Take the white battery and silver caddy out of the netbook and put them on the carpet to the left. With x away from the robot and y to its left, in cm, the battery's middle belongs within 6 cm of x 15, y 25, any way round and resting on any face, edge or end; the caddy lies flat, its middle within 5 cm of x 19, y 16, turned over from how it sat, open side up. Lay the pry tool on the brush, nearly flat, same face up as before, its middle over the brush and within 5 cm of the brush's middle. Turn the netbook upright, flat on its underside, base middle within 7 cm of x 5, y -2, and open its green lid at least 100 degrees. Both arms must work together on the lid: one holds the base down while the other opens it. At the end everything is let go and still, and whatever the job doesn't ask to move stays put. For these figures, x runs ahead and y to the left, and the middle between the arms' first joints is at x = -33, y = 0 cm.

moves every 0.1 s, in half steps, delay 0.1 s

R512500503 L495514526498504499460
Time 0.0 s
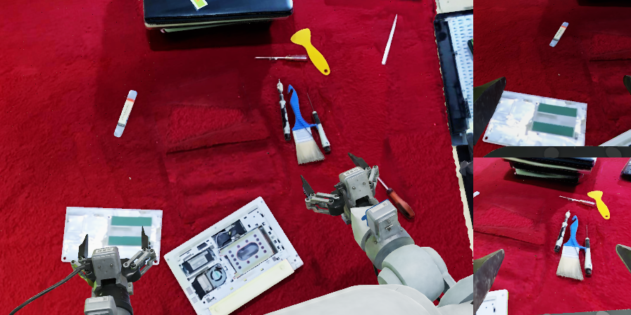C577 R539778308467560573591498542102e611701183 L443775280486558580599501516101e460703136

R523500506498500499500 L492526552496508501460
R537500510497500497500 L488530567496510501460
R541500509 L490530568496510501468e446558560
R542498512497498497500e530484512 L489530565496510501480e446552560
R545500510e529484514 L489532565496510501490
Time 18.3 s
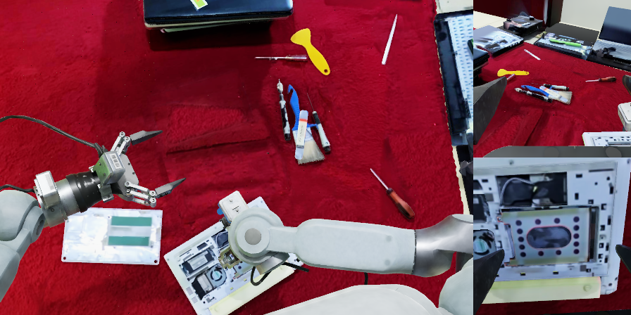C577 R506818269503600501584497554102e596729262 L474757310588521543546488412100e388692206

R494514498495500496500e483488554 L490496497
R496514507499498498500 L492498500
R498514501497498497500 L494494498502502501500
R495514496495498496500e481490538 L492494498
R494506500e488488538 L494498500
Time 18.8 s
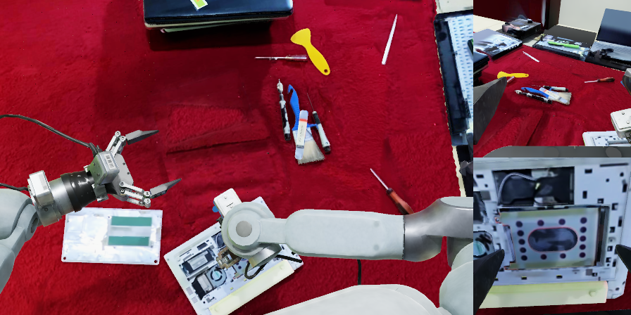C577 R505822268506600495584498554102e593728269 L472756310589519542545489411100e388692206

R499502510 L496500499
hold
hold
hold
hold
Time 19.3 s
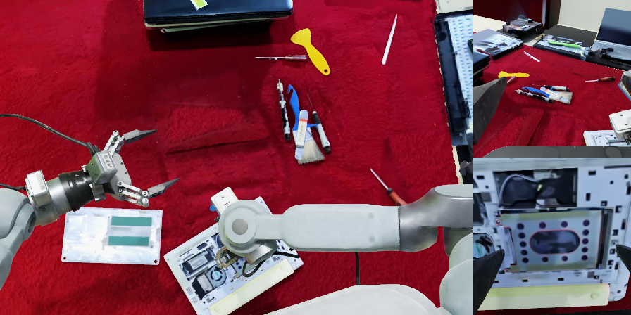C577 R505823269507600495584497555102e591727273 L471756310588519542545489411100e388692206

R501510498
R501518498
R503520497e494488529
R502518494e491484539
R503514505
R503514503
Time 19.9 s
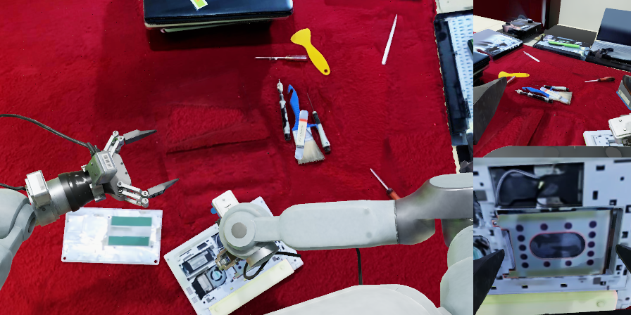C577 R505827268506600495584497555102e590725277 L471756310589519542545489411100e388692206

R500512500e490488528
R498512499e486484536
R500506506502498501495
R499502502500500500494
hold
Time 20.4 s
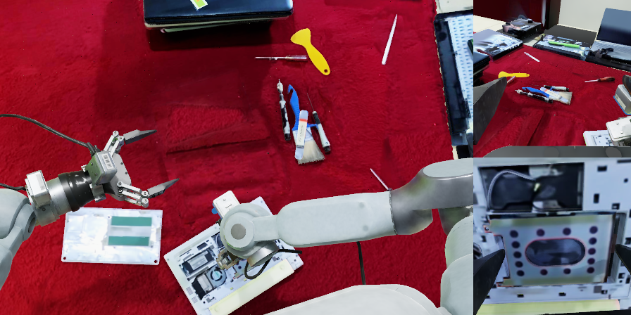C577 R505829268506600495584497555098e588723282 L471756310589519542545489411100e388692206

hold
hold
hold
hold
R500500500500500500474
R500500500500500500474
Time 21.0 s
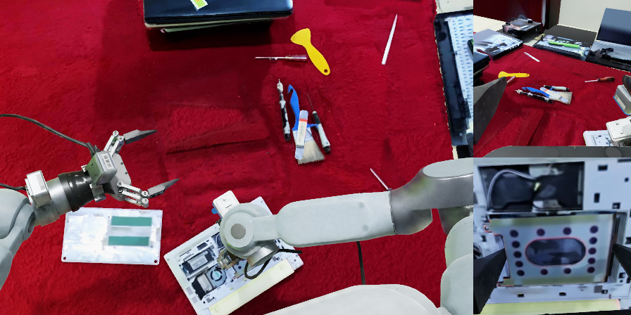C577 R505829268506600495584497555095e588723282 L471756310589519542545489411100e388692206

R500500500500500500479
R500500500500500500479
R500500500500500500479
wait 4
R500492500 L500500500501502498500
R500484500
R498462499 L501502502
R499446502e507474535 L506498502502504499500
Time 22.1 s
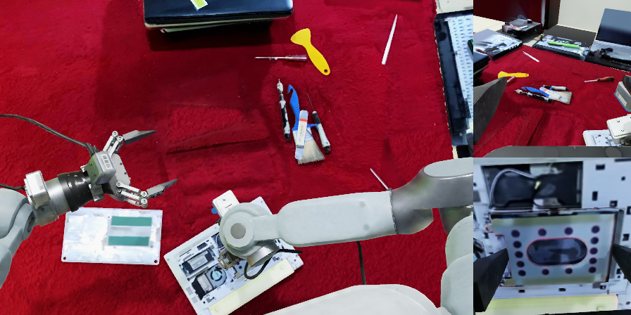C577 R505827268507600495584497554092e590722283 L471756310589519542544489411100e388692206

R490438514496502515490e533456546 L506498502505506497500
R490438530493502527490 L504500501505506497500
R496444538488504530490 L503502503503506497500
R488444536487504534490 L505500504503506497500
R488446542486506536490 L505500504505506497500
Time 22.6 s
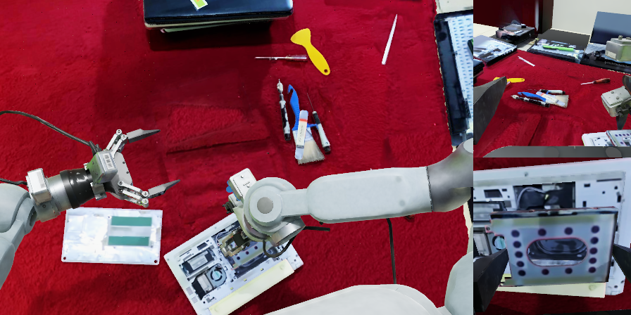C577 R503812273488598487584517551093e602711289 L473756309591516538540491409100e389694209

R489446541486506536490e567436514 L503500503505506497500
R490448543489508534490e558434516 L503500503505506497500
R495450542487506534490 L503500503505508497500
R498452539487504534490 L505500504503508497500
R497452543487506532490 L505500505505506497500e514522508
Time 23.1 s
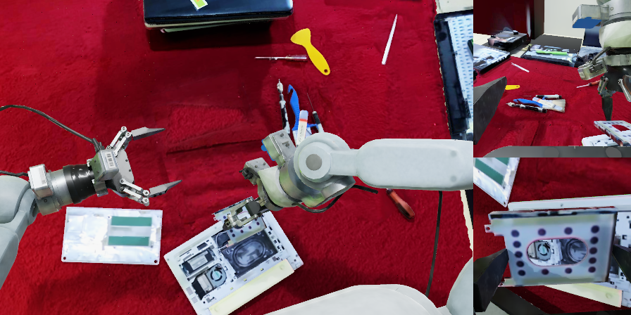C577 R500798282455586475575551542093e617698291 L474756309594512533534493406100e391697212

R495452542487508532490e528460505 L503500503505506497500e515522506
R494452544487508534490e520462510 L504502501503506497500
R501458544487506532490 L504502501503506497500
R502460540487506532490 L505500504505506497500
R497456541485506533490 L509500505505504497500
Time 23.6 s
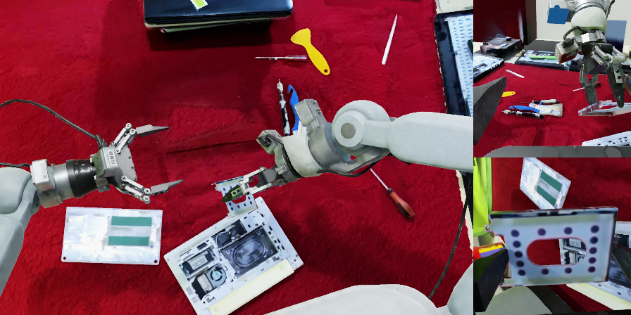C577 R498783293429563469556577530093e623690291 L475756310596509528529496404100e394701215

R497458541485506531490e494492513 L511502505502504499500
R497458543487508532490e487494519 L514502502502506499500
R497458541487506532490 L515502504502506499500e517520507
R498460539485506531490 L520502503e517522505
R496462536485506531490 L519500505503502497500
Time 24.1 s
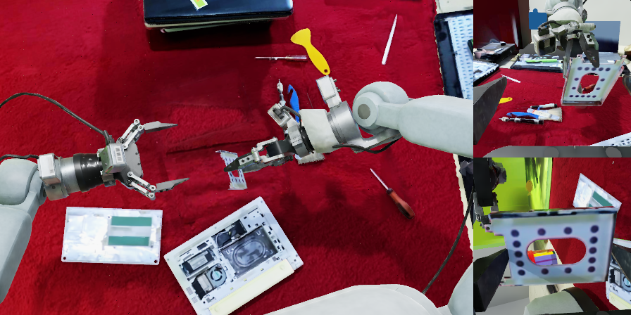C577 R496769303412533467529594516092e621690293 L479756311597507524525498403100e397704218

R501482521491504518490 L512500501
R501486519492504514490e480498521 L512502501
R497476518491502518490e474496526 L512504501
R497482518494500515490 L514502502
R500486516494502513490 L513502499
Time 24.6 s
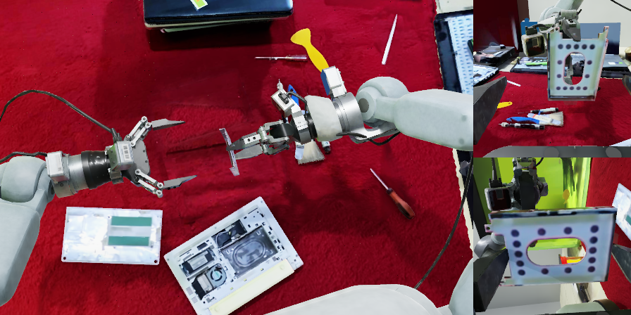C577 R495761310406510468509599506092e616692297 L482756312597506524524499403100e399706218

R502494509496502505490 L509502498
R501498502497502503490e490492514 L509502498
R499490504496502507490e485492519 L511502499
R499490504498500508490 L513502499e512514501
R500490508498500508490 L511502499501504498500e514514502
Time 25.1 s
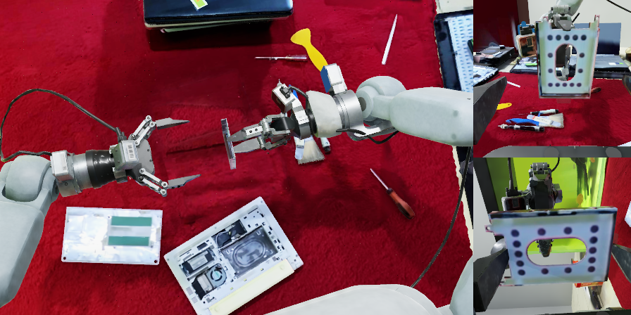C577 R495758312405503470503600503092e613693299 L484756312597506524524499403100e399707219

R500490508496500507490 L510500501
R500492506496500507490 L505502504
Re489496509
R501504498e493492511
R501502496
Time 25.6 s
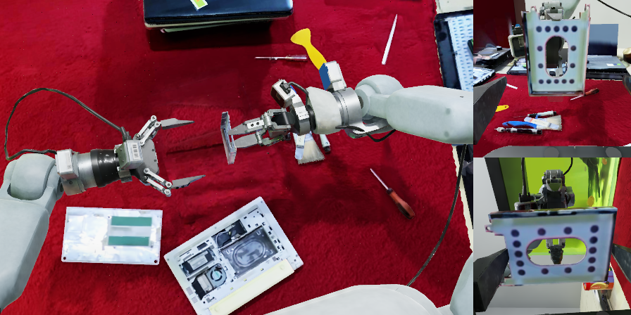C577 R495756314405497470497600501092e610693300 L486756312597505523523499403100e401709219

hold
hold
hold
hold
L517500505500500500489
L532500511500498500489
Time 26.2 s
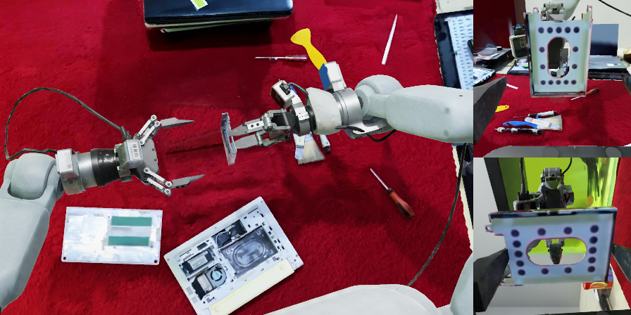C577 R495757314405498470497600501092e609693301 L486757313597505523523500403098e401709220

L529498508500500500492
L524500504
L521502506
L523500506
L519500505e514514495
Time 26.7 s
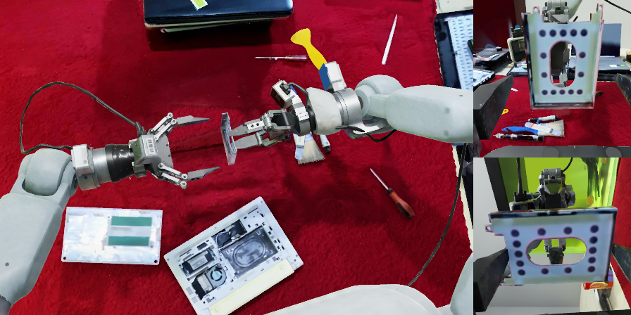C577 R495756314405497470497600501092e610693301 L492757315597505523523500403090e403711221

L517500505e514516495
L512498503
L510500503
L514502504
L515502504
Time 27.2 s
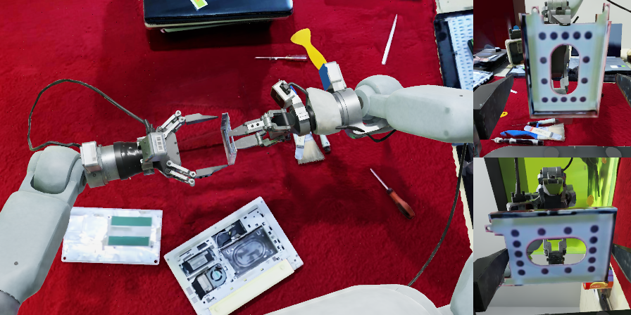C577 R495756314405497470497600501092e610693301 L496757316597505523523500403090e405713221

L510500501500498500460
L504500499498498499460
L501502496498500499471
L498502499498500499480
L496502499498500499480
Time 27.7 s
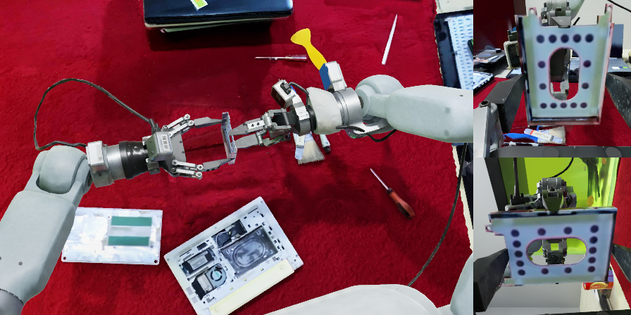C577 R495756314405497470497600501092e610693301 L498757316597505523523500403070e406713222

L498504499500498500480
hold
hold
hold
hold
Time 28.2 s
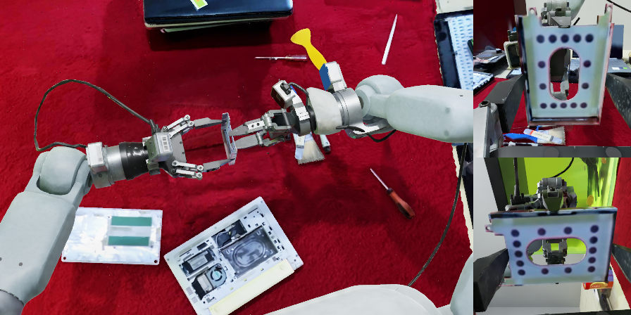C577 R495757314405498470497600501092e610693301 L498757316597505523523500403070e406713221

R500500500500500500514
R500500500500500500510
R500500500500500500508
hold
hold
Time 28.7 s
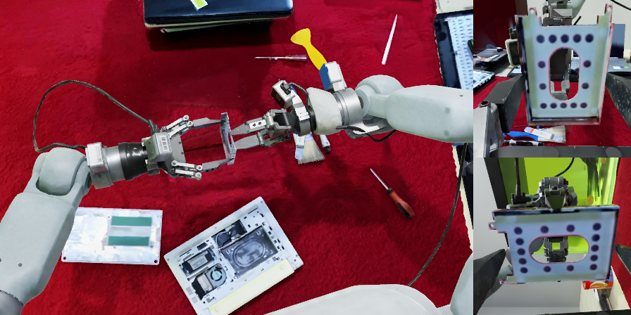C577 R495757314405498470497600501101e610693301 L497757316597505524524500403070e406713221

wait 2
R519502505 L479498494
R541504511502500499500 L455498490499502502490
R535522501514492495475 L439522502496500515490
R516534486524484494475 L442538515495500528490
R497534481530482496482 L449542521495502532490
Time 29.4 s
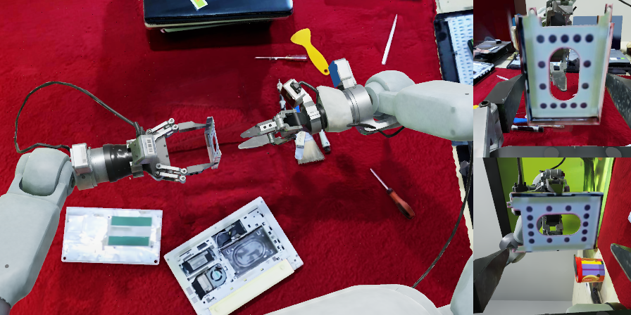C577 R500759313406501466498600508088e610692301 L489760315597512523523500403070e403710221

R496536478533482494494 L451544522495502532490
R494536476533480494500 L451544522494500531490
R494536476533480494500 L449546519494500531490
R492538477533482494500 L451546520495502532490
R494536476533482494500 L451546522495502532490
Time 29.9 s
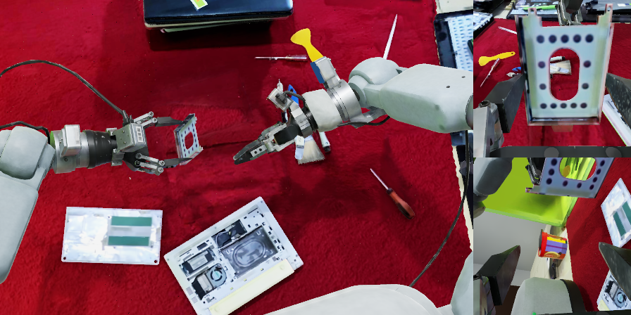C577 R499769306414518452498593537076e605691305 L477773319589541519521501402070e399704225

R493534471533480494500 L451544522495500532490e499492520
R493534473532480496500 L451544520495500532490e502494521
R491534473532480496500 L457540521494502529490
R493534471533480494500 L456540525494502529490
R493532471531480494500 L454544523496502530490
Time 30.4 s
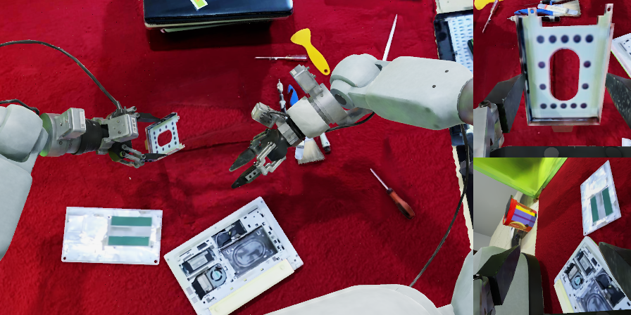C577 R498779299425538446493578563076e603688308 L464786324573567515519502402070e398701231

R491532471530478496500 L454546518495502532490
R491532471532478496500 L454546518494500531490
R491532471533480494500e496494505 L457544521494502529490
R494532469532480496500e497496503 L455544521495502532490
R489530470530480496500 L453544520495502532490
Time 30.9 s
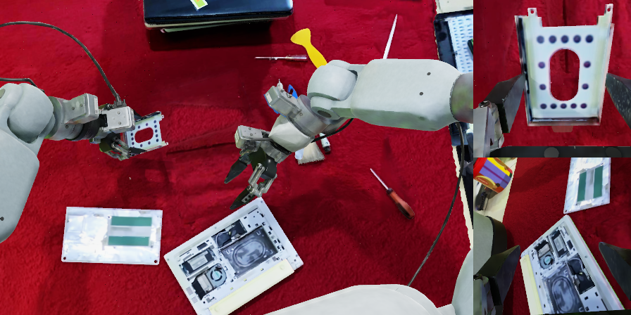C577 R496790291439559448482553582076e600685311 L450800329548587510517502401070e401699241

R492532469530480496500 L453544520494502531490
R492530469532480496500 L453546520494500531490
R496532468533480494500 L453546520495500532490
R492532467531480494500 L450548517495502532490
R492532467530478496500 L454548517494502529490
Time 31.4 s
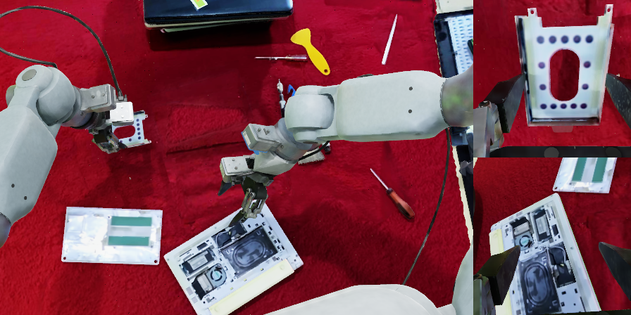C577 R494799286449575458469530590076e597684313 L439811333524597505515502401070e407699250

R495534465530478496500 L456548517494500529490
R496532468529480493500e479514501 L470554511495500526490
R498528470526484495500e482516499 L486554505497500518490
R494518476517490498500 L492542500497500512490
R501524482513490497500 L493532496498500508490
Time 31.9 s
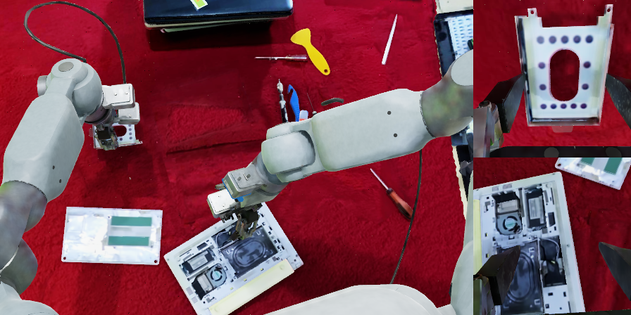C577 R493807280459586471455508589076e591686314 L432824336503600501513501401070e418701259

R504530495511492497500 L494524500
R504528493509494496500 L499522498
R504526499509496498500 L499518498
R505522497507496498500 L500514500
R507520498505496497500 L500512500
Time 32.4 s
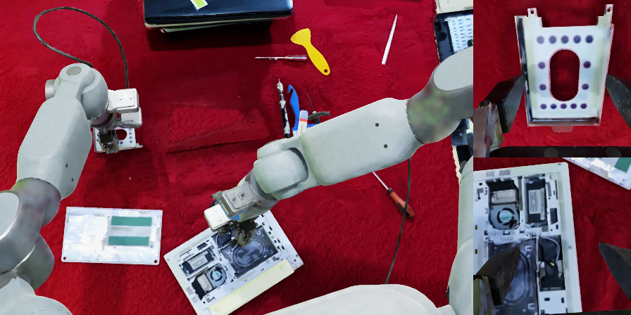C577 R492812278461589477449500586076e586688314 L431829336501600501513501401070e423703261

R504518499505496497500 L500512500
R504518501507498498500 L500512500
R504516499506498500500 L500512500
R505512497 L500506500
R505506497
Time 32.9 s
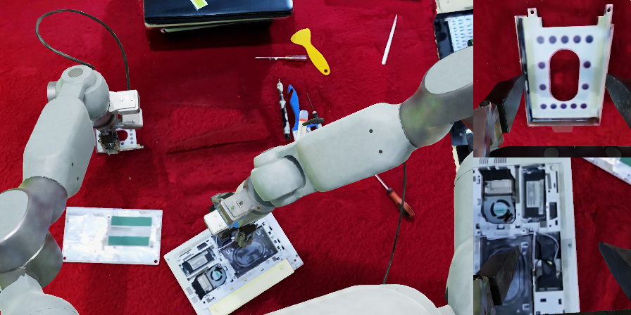C577 R493816278463591480447497585076e584690314 L431832336501600501513501401070e425704262

R502504501
hold
hold
R502502499
R502502499
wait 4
R502522501 L502500501499500502518
R502542501 L502500501499500502518
R504552499 L504480501500500500515
